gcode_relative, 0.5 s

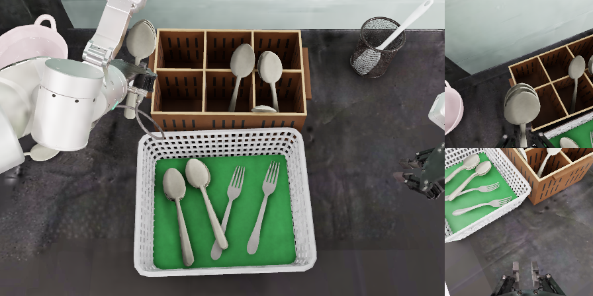R 441 -278 163, 30 57 -76, 88 -47 0, 18. L 566 150 255, 69 -10 -72, -27 -96 -13, 8. Camera 152 4 873, 41 2 -91, 2 -100 -1

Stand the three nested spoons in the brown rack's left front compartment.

T1 G91 G1 X0.0 Y0.0 Z0.0 A0.0 B0.0 C0.0 S18.9
T2 G91 G1 X32.1 Y-27.8 Z-2.3 A-5.7 B-4.7 C3.1 S0.0
